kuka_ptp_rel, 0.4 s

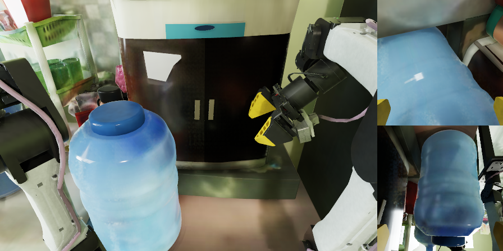R joints -2 80 85 -93 -44 89, 223 -123 364, 5 69 -73, -100 3 -4, 94. L joints 55 87 80 -91 31 -31, 200 365 295, 36 -40 -84, 93 4 37, 94. Camera -243 -1 645, 85 6 -52, 5 -100 -3

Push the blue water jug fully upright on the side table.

R: PTP_REL {A1 0.05, A2 -0.11, A3 -0.11, A4 0.07, A5 -0.01, A6 0.07}
L: PTP_REL {A1 0.22, A2 0.63, A3 0.70, A4 -0.35, A5 -0.20, A6 0.22}
